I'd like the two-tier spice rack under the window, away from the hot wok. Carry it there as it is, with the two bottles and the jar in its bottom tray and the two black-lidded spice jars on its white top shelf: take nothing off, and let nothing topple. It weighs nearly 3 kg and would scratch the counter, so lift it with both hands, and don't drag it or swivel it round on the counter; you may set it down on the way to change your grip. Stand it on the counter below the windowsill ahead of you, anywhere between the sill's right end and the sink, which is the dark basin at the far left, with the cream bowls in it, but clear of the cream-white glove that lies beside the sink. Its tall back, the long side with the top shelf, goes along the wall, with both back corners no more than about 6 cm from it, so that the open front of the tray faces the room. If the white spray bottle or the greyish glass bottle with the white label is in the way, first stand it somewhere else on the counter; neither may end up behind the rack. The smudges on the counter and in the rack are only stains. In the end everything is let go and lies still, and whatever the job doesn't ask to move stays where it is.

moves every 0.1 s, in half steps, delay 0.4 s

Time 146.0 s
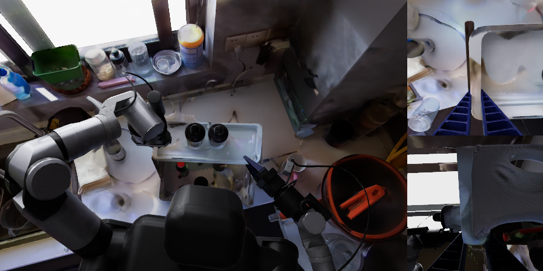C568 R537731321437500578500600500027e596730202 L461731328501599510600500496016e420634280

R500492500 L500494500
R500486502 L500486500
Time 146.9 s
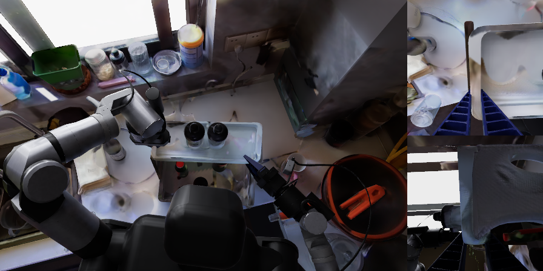C568 R537727320437501577500600499027e598727203 L460727328501600509600500496016e419634279

R503492504 L501492506
R503492504 L501492504
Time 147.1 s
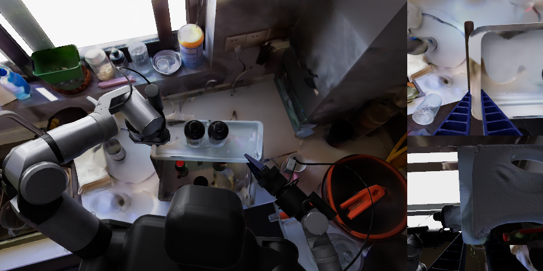C568 R537724320437501577500600499027e599726203 L460725328501600509600500496016e419633279

R503492504 L501492504
R503492504 L501492504
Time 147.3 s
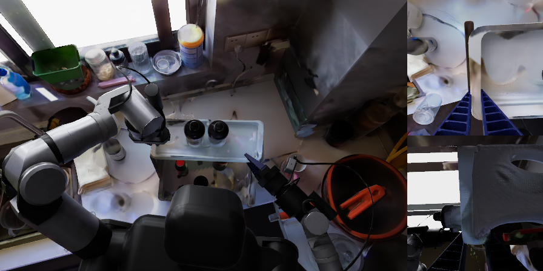C568 R537723320437501577501600499027e600725203 L460724328501600509600500496016e419633278

R503492504 L503494506
R502494502 L503496504
R502496502
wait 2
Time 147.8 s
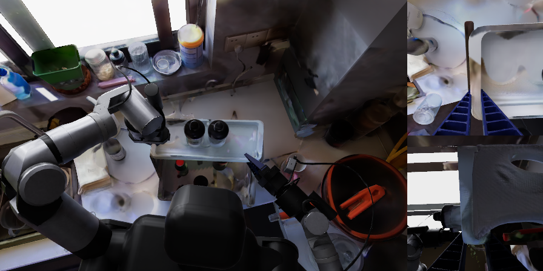C568 R537723320437501578500600500027e600725203 L460724328501600510600499496016e419633278

R491500516 L490500510500498500490
R481500534500496500490 L479500520500496500490
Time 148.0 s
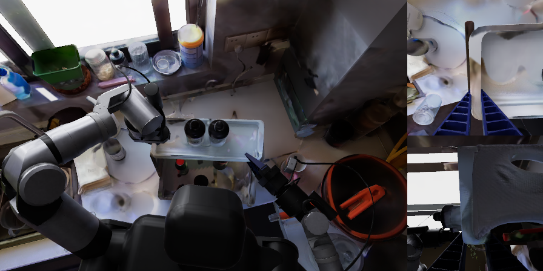C568 R537723320437500578500600500027e600725203 L461723328501599510600499496016e419633278

R470500550500492500490 L469502532500494500490
R464502561500492500490 L464504539498492500490
R457500570500492500490 L457502544498490500490
